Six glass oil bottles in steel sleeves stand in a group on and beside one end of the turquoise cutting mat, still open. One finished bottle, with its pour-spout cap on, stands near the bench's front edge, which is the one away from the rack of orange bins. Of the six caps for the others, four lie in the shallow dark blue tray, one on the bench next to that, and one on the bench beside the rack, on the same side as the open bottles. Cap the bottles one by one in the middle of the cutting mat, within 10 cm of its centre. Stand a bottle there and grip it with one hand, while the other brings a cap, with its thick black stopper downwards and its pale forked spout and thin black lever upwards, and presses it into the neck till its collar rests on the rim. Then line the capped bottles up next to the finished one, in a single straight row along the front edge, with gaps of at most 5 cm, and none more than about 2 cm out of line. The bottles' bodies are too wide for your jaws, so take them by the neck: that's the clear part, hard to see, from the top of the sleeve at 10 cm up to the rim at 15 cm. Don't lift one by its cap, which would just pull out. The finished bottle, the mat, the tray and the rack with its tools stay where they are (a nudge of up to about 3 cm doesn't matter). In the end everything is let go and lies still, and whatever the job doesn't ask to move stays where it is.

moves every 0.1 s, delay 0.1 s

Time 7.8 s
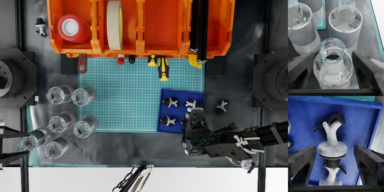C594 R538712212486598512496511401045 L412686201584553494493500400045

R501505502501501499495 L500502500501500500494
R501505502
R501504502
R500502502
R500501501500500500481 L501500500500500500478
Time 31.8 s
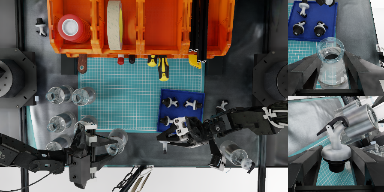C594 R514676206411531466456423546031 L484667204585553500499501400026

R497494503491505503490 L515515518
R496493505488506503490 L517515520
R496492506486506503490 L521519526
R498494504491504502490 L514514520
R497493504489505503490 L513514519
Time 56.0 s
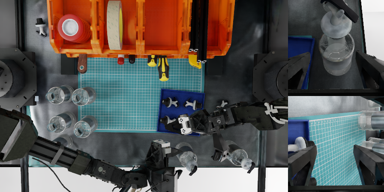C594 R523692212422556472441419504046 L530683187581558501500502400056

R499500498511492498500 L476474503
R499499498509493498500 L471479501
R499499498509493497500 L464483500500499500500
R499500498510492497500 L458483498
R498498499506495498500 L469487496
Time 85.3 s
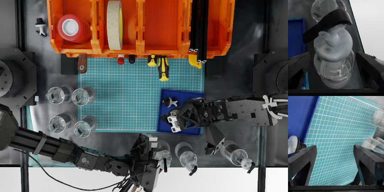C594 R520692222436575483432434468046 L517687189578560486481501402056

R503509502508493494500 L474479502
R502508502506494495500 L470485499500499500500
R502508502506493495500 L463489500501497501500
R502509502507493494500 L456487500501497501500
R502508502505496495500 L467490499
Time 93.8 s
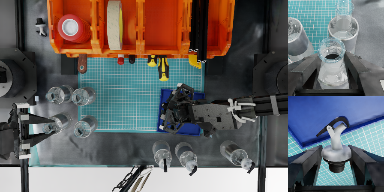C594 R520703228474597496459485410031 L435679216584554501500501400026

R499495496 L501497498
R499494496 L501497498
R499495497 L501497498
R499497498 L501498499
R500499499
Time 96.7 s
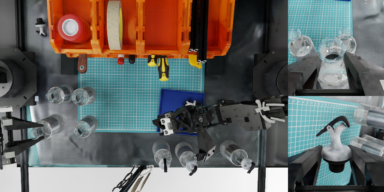C594 R512687218426564479437423488031 L434659216585553504504502400026

R496494498490507505490 L513470510499494500490
R495493497488507505490 L518465512499493500490
R497495498492505504490 L514473509498494500490
R496494499491506504490 L519478508498494500490
R496492499488507505490 L525479507499493500490
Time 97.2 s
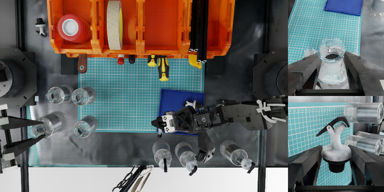C594 R511685217420556478442419504031 L440647220584553512513502401026

R497493499488507505490 L527480507499493500490
R496492499488507505490 L532487505499494500490
R496492499486507505490 L537494502499495500490
R496493499487507505490 L538497502499495500490
R496494499488506505490 L538504501499497500490
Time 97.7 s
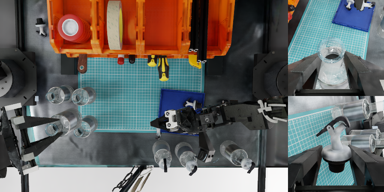C594 R510681216414546477449417525031 L454641223582553521523502403026

R497494499488506504490 L538509499
R497497500487507503490 L539513499
R498499500491505502490 L529508498
R497500501491504502490 L526513498
R497500501489505503490 L527518496499502499490
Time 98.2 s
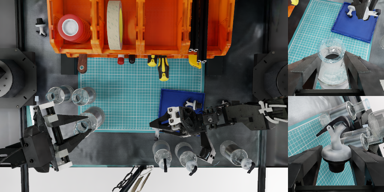C594 R509677215409535477458420543031 L469647224581554523526502403026

R497500502488506503490 L530524496499503499490
R498501501492504502490 L522518498499503499490
R498501501491504502490 L520522499499504499490
R497500501489504503490 L522527498499505499490
R497500501488505503490 L525533499499506500490
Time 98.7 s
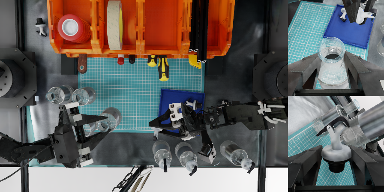C594 R507674216406526478466427559031 L481657222583553518521501402026

R498500501492504502490 L518525500499505501490
R498501502490504502490 L518524500499506500490
R497500502487504503490 L520527499499508500490
R497499503487505504490 L521529500500509500490
R497498503485505504490 L522527501500510500490
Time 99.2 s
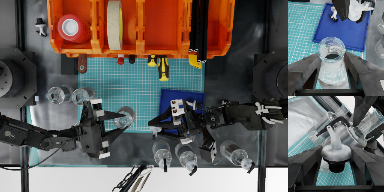C594 R507671216404517479473435571031 L490668222584553510512501401026

R497496504482506505490 L522525501500510500490
R496496505481506506490 L517524501500508501490
R496495505480506507490 L512521501500506500490
R495496505480506507490 L506518499499504500490
R495496506480506507490 L502517499
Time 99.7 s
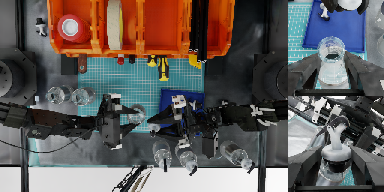C594 R505667218401502485486457589031 L498680222584554500500501400026

R493496506481505508490 L499515501
R491494506480505508490 L497512502
R488496507480505509490 L498507503
R487498507480504509490 L498505503
R484503504487503507490 L498503503
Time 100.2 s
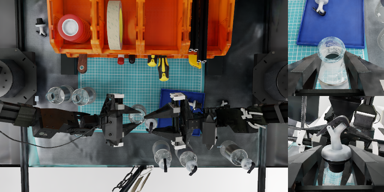C594 R503664221401486494496487599031 L499686221584554498497501400026

R483507502493502504490 L497502503
R484509502496502503490 L496502503
R486508504497502502490 L496503503
R488507505498502502490 L497502503
R489507506 L496503503
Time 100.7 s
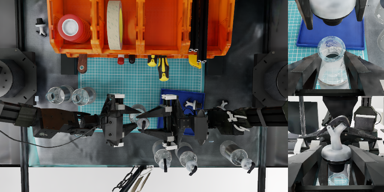C594 R497666220402480497498498600031 L499686221585553498497501400026

R489506505499501501490 L497502503
R489506505498501502490 L497501502
R490506504 L498501502
R493505504 L499501502
R495503504
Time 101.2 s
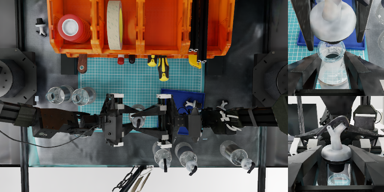C594 R494668221402479498498500600031 L499686221585553499499500400026

R497502504
R497501504
R497502504
R497501504
R498501503
R499501502
hold
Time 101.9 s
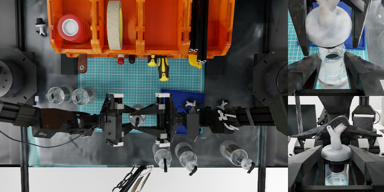C594 R493668222402478499499500600031 L499686221585553499499500400026

hold
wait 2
R500501500500501499490
R500502498501500498490
R500505499
R500506499
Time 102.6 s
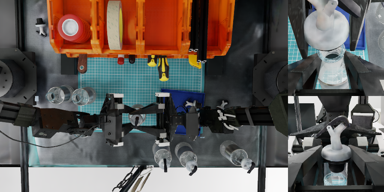C594 R493669222402479500500500600031 L499686221585553499499500400026

R500509499
R500510499
R500510499
R501510499
R501510499
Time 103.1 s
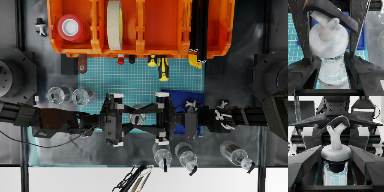C594 R493673222402480499500499600031 L499686221585553499499500400026

R501509499
R500507499
R500509499
R500509499
R500509499
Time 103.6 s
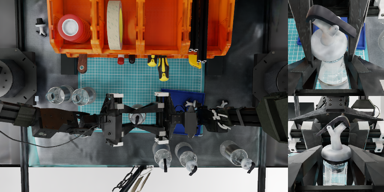C594 R493675222403478500500499600031 L499686221585553499499500400026

R501509498
R501509499500500497490
R501509499500500497490
R501509500500500497490
R501508498500499497490
R501508498500500497490
R501508500500500497490
R501509499500500497490
R501509499500500497490
R500507499500500497490
R501508499500499497490
R501508498500499497490
R501508499500500497490
R501504499500500498516
R500500500500500500516
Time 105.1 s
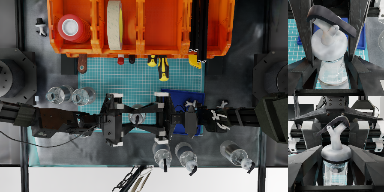C594 R493675222403477500500500600033 L499686221584553499499500400026

R500500500500500500511
R500500502
R515500504
R530500504
R531499503
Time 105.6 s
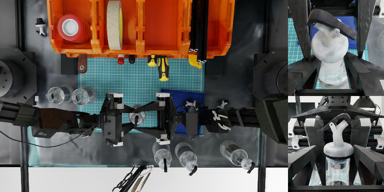C594 R495677222402479500500500600045 L499686221584553499499500400026

R530497498499498497500 L504491500
R529500499498497492500 L508480499
R523504501498496486500 L509475498
R516508500497495482500 L509469498499499497490
R512511500497495481500 L508463482498503495490
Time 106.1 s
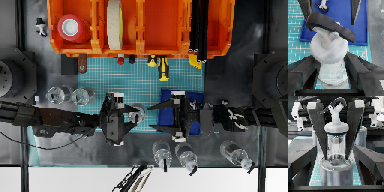C594 R506679222400491497497502600045 L499685223582558500499502400026

R510511502497496481500 L505461466498507495490
R507508503498497486500 L504465463498508495490
R507506503499498487500 L502469456497509494490
R507507502499498487500 L501474453497510495490
R508507502499497486500 L501475447498511495490
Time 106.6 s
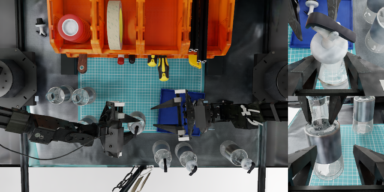C594 R509685222402516491493508599045 L498680214582558495493501400026

R506503502499498491500 L501478459499509495490
R507504503499498491500 L502483459499509496490
R508505502499498489500 L503487460499509496490
R508505503499498489500 L503488459499509496490
R507503502499499491500 L501487462499508496490
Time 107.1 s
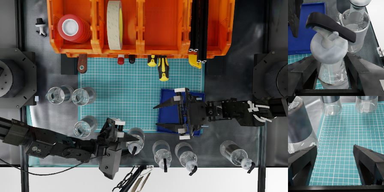C594 R511688222406533488491512599045 L497678200581557486482501402026

R507504502500498490500 L503491469498506496490
R508504502499498489500 L506494476498504496490
R507502502499498489500 L507496479499504496490
R503499501500499493500 L506492481500504496490
R503498500500499493500 L505492482500504496490
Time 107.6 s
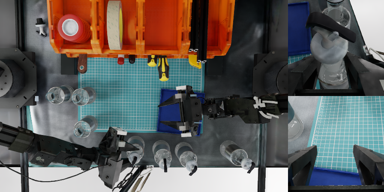C594 R515692223414549485491515598045 L497681193580557482477501403026

R503497500500499493500 L505492484499503496490
R504497501500499493500 L505493485499503496490
R504498501500499493500 L505492486499503496490
R503498501499500493500 L506492487499502496490
R501496501499500497500 L505490487499502496490
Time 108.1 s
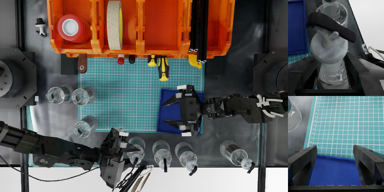C594 R517694223422561484493517598045 L497684192580557481476501403026

R499495500 L504487487499502496490
R498493499 L504484487499502496490
R498493499 L504484488498502496490
R498493499 L504484488498502496490
R498494499 L504484487499503495490
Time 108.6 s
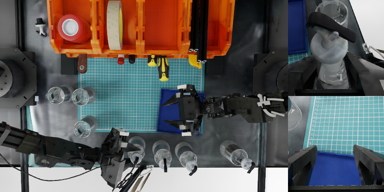C594 R518694224424562483493518598045 L498685191580557481476501403026

R498496499 L502487489499502496490
R498496499 L501490493
R499497500 L501493498
R499498500 L501495500
L501496501
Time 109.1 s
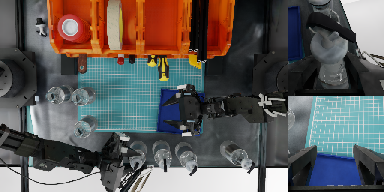C594 R517693224423561483493518598045 L498683188581554479474501403026

L501496500
L501497501
L500498500
hold
hold
